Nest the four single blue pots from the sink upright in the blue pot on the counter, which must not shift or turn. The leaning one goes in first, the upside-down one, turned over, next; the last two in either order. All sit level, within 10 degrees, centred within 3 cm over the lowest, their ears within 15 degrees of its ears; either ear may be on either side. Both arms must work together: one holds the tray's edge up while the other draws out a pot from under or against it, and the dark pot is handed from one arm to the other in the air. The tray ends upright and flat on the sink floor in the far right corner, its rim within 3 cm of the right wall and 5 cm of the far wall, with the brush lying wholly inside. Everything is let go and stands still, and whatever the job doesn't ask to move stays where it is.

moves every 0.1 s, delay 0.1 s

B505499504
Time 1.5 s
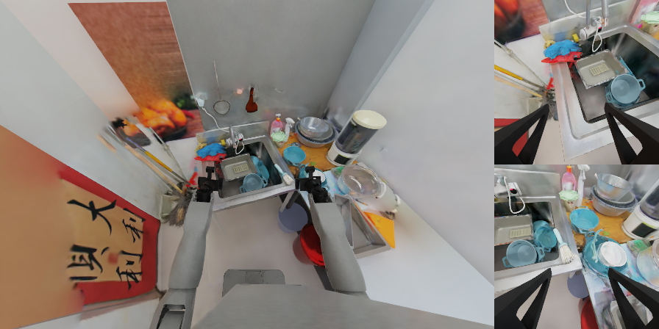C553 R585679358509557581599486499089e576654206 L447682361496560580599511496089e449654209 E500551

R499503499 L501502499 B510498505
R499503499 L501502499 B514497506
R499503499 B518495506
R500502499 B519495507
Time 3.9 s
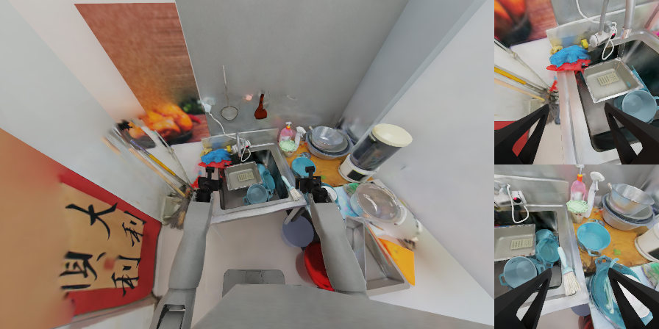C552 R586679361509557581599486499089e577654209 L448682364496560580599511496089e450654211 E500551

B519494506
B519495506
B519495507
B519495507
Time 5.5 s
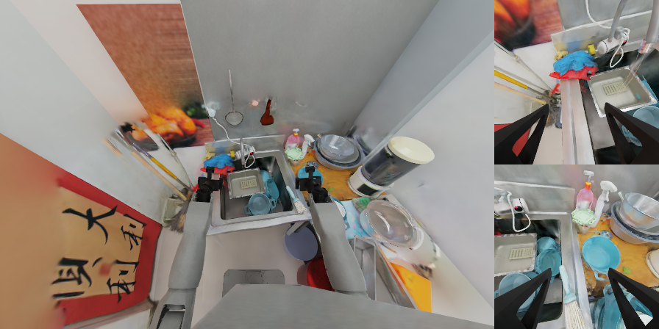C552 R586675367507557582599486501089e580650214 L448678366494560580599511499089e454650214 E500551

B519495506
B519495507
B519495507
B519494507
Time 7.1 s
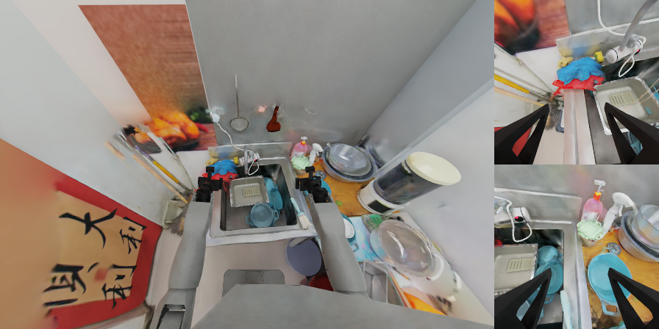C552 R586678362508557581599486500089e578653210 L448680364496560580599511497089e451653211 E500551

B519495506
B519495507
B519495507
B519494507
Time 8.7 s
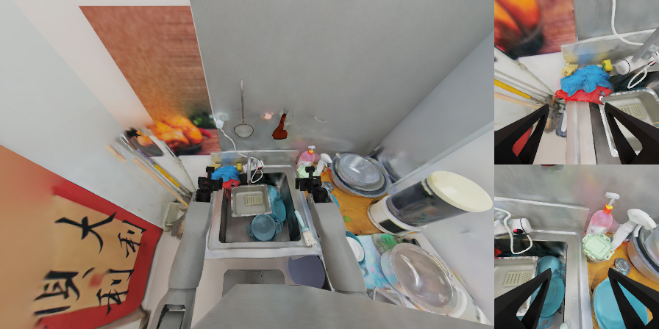C552 R587676363507557582599486501089e581652211 L449679363495560580599511498089e454652211 E500551

B519495507
B519495506
B519495506
B519495506
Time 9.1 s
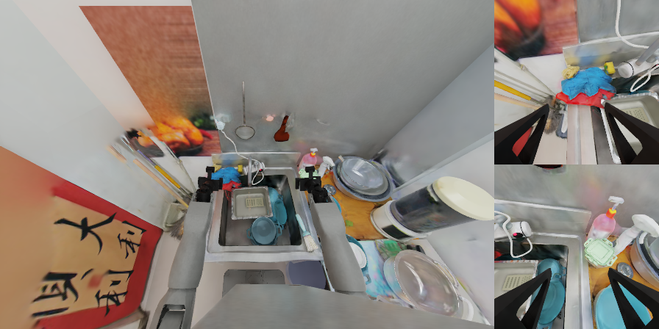C551 R587677366508557582599486500089e579653214 L449680366495560580599511498089e453653214 E500551

B519495506
B519495507
B519496507
B519496507
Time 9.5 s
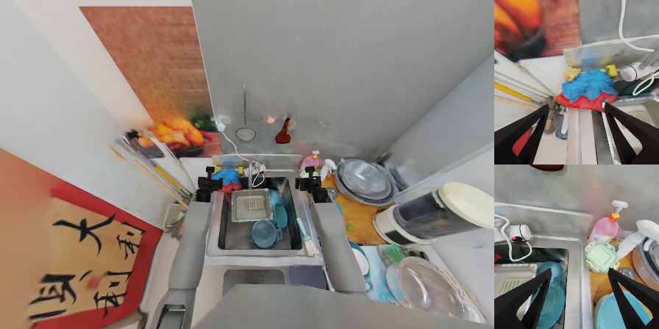C552 R589678363508557581599486500089e581654211 L451681365496560580599511497089e455654212 E500551

B519496507
B519496506
B519496506
B519497506
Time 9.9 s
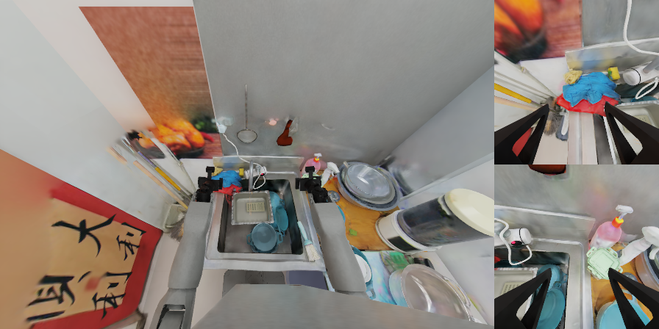C551 R587677365509557581599486499089e578652213 L449679367496560580599511497089e451652215 E500551

B520497506
B520497507
B520497507
B520497507
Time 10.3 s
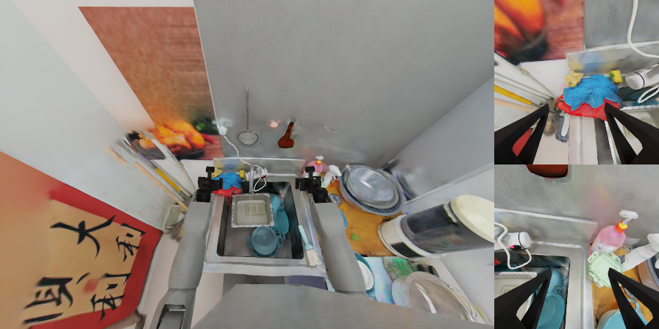C552 R586678363508557581599486500089e578653211 L447681364495560580599511498089e451653212 E500551

B520497507
B519497506
B519497506
B515498504
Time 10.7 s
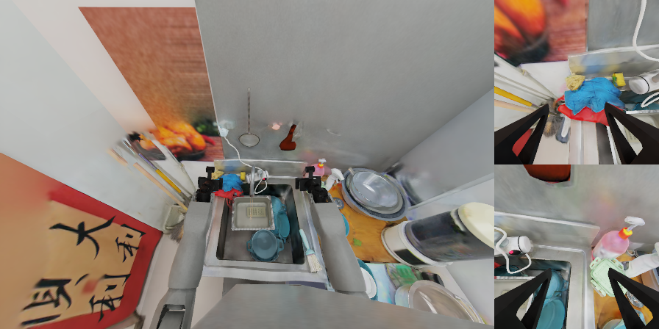C552 R588680365508557581599486500089e580655213 L450683367496560580599511497089e453656214 E500551

B510499503
B506500502
hold
hold
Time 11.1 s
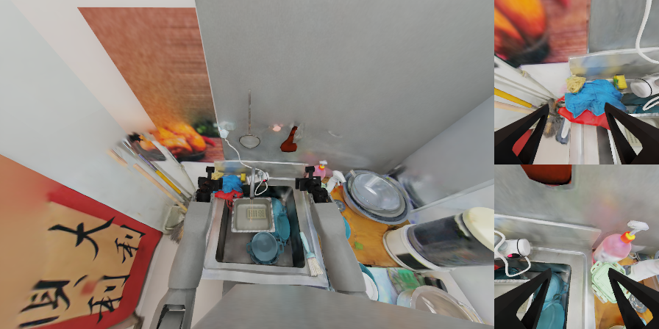C552 R586677363508557581599486500089e578652211 L448680365496560580599511497089e452652212 E500551

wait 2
L504506490499500499500
L508513480497500498500
L511519471496500498493
L513524466495499497493
L509516476496499498500
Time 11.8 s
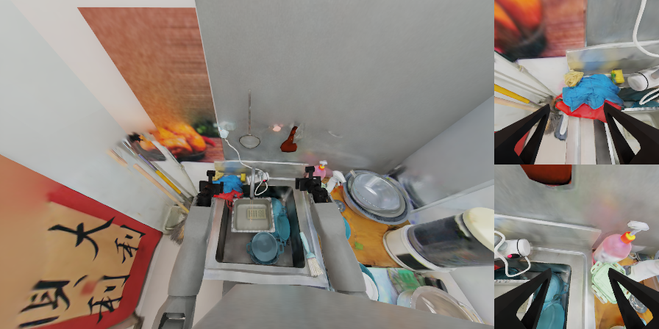C552 R586677363508557581599486500089e578652211 L450684358496562578600509497084e453653207 E500551

L511515477497500498493
L511516474496500498493
L512517471496499497500
L513523467495499497494
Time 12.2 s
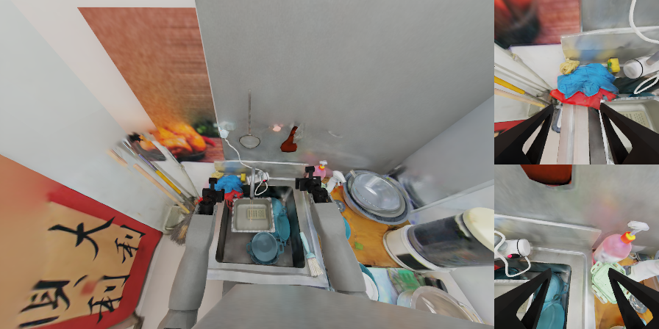C552 R586677363508557581599486500089e578652211 L454689349498565576600507497074e456652199 E500551

L515523466495499497494
L515521467496500497500
L510513480498500498500
L509514479497500498493
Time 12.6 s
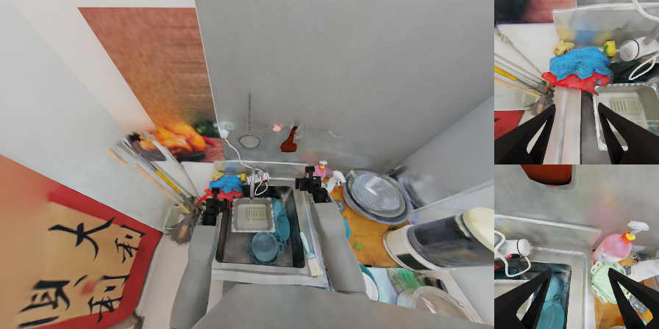C552 R586677363508557581599486500089e578652211 L459698337499570571600503498068e459651190 E500551

L510517474496499498493e499496482
L513519470496499497500e499495479
R500500500500500500479 L515525468495500497494
R500500500500500500479 L512527469495500498494
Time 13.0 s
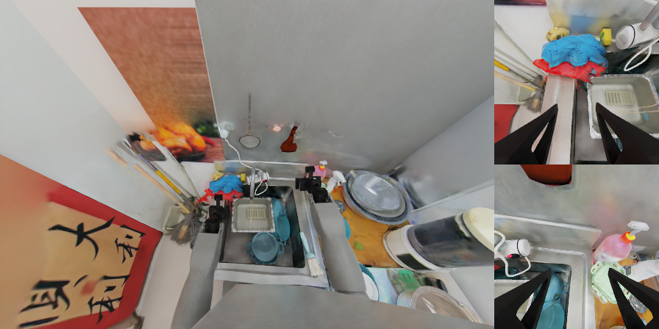C552 R586677363508557581599486500084e578652211 L464704328501573569600500499060e460649183 E500551

R500500500500500500489 L512526472495500498500
R500500500500500500485 L513527473495499497496
R499500500500500500484 L514529474495499497495
R500500500500500500491 L513529476495499497500e498497490
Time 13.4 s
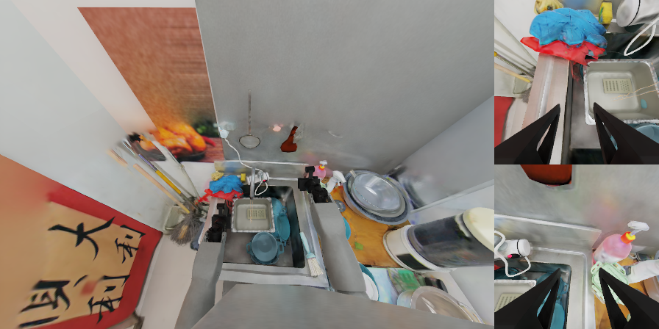C552 R586677363508557581599486500055e578652211 L467713318503577564600497499052e462648177 E500551

R500500500500500500484 L512527479495500497500e494498493
R500499500500500500484 L509523484496501498500
R500500500500500500492 L502519488
L503514491498499499500
